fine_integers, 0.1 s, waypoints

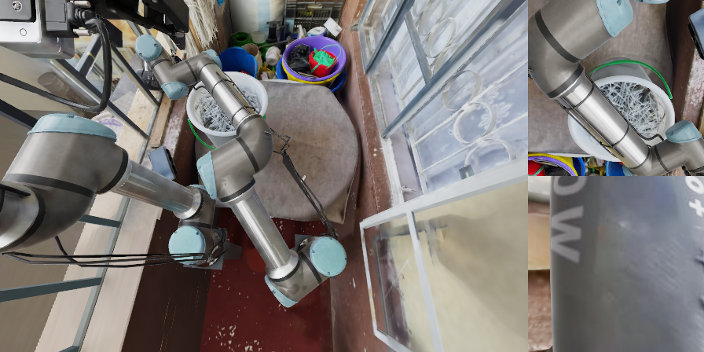R 715 406 212, 48 9 -87, 88 -2 48, 85. L 258 142 714, 47 2 -88, -1 100 2, 88. Camera -21 -46 907, 38 5 -93, 7 -100 -3
71497,40550,21203,19664,19845,6029,8539,25797,14214,71439,-15,26526,272,8758

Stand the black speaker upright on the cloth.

71673,40338,22175,19623,19826,6128,4490,25797,14213,71439,-15,26526,272,8760
